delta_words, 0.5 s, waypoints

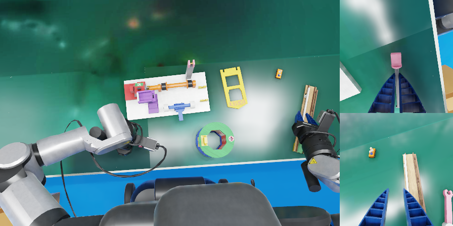R 511 993 143, 15 67 73, 96 8 -26, 28. L -149 1030 38, 5 99 -14, -23 -13 -97, 6. Camera 1071, 0 99 15, 100 0 0

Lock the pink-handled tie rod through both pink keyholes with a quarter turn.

R left 110 up 70 away 50 tipnear 3 ccw 2 tipleft 17 open 6 L right 50 up 110 away 20 tipaway 2 cw 9 tipright 14 close 6
